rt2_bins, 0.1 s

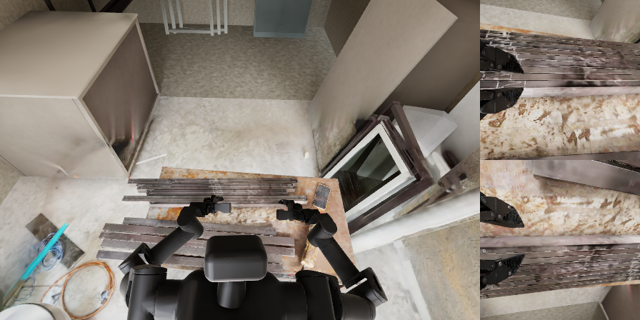R 505 -236 83, 53 36 -77, 82 3 57, 43. L 521 89 73, 55 -32 -77, -82 -3 -57, 24. Camera -85 -14 1231, 62 1 -79, 3 -100 2

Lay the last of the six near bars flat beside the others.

0 131 129 123 128 128 128 151 128 127 122 128 128 128 199
